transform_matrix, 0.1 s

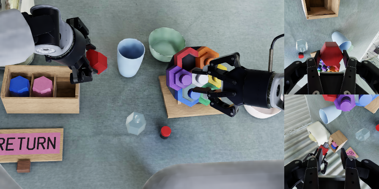R 402 -78 223, 50 71 -50, -63 -10 -77, 40. L 481 156 202, 37 -40 -84, 92 4 39, 54. Camera -24 178 845, 53 -17 -83, -11 -99 13
right matrix: 0.595 -0.626 0.504 0.402 -0.701 -0.098 0.706 -0.078 -0.393 -0.773 -0.497 0.223; gripper: 0.040
left matrix: 0.125 0.921 0.369 0.481 0.914 0.037 -0.404 0.156 -0.385 0.388 -0.837 0.202; gripper: 0.054

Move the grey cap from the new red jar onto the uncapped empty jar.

right matrix: 0.698 -0.509 0.504 0.406 -0.658 -0.177 0.732 -0.080 -0.284 -0.842 -0.458 0.246; gripper: 0.041
left matrix: 0.168 0.890 0.425 0.473 0.850 0.087 -0.519 0.140 -0.499 0.448 -0.742 0.210; gripper: 0.012
